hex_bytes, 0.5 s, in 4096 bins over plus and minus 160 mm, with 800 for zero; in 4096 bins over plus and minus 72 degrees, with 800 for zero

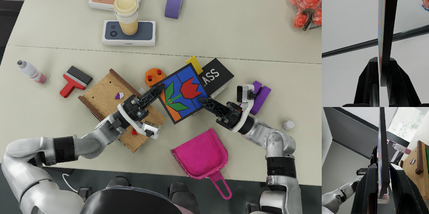R 99 550 222, -86 -25 44, -2 88 47, 13. L 3 538 247, 78 -29 55, 0 89 46, 6. Camera 728, 0 94 35, 100 0 0

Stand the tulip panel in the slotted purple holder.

7FF80A808807801808FFF7FF8078027F87FF7FFFFF
